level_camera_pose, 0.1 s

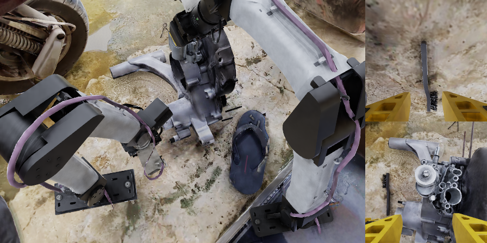R 10 537 421, -32 89 32, 82 10 56, 48. L -128 791 212, -7 99 13, -86 1 -52, 30. Camera 899, -1 94 34, 100 1 0
R502634355468589532582510556048 L468698303493599513414501448030

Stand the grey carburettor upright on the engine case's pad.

R502630356465586536582510557048 L468698303493599513414501448031
